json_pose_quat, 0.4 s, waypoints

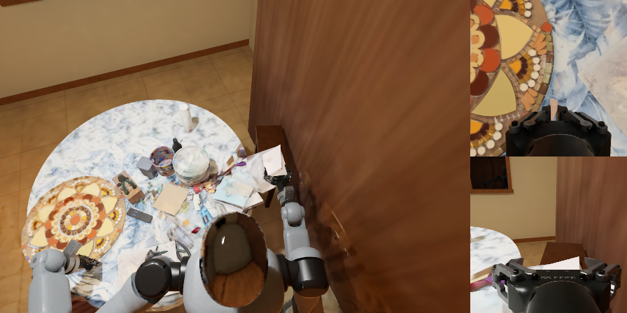R 548 -226 166, 96 12 -24, 12 -99 0, 102. L 122 626 42, 19 -9 -98, -43 -90 0, 12. Camera -99 4 1314, 52 -2 -85, -3 -100 1
{"right": {"position": [0.548, -0.226, 0.166], "rotation": [0.038, -0.786, -0.050, -0.615], "gripper": 0.102}, "left": {"position": [0.122, 0.626, 0.042], "rotation": [0.025, 0.970, -0.219, 0.102], "gripper": 0.012}}

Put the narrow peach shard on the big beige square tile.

{"left": {"position": [0.171, 0.580, 0.060], "rotation": [0.034, 0.954, -0.282, 0.098], "gripper": 0.000}}
